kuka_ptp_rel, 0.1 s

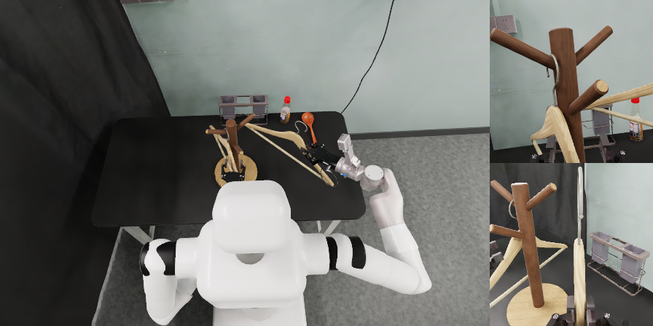R joints -17 55 15 -114 52 13 43, 421 -218 288, 60 79 -12, 80 -61 -1, 12. L joints 19 14 41 -119 13 2 38, 391 52 246, 98 -8 16, -7 -100 -6, 51. Camera -170 4 1216, 50 1 -87, -3 -100 -2

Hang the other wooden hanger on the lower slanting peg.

R: GRIP(0.0)
L: PTP_REL {A1 -0.45, A2 -0.94, A3 -0.90, A4 -0.92, A5 -1.82, A6 4.10, A7 -1.14}
L: GRIP(49.5)
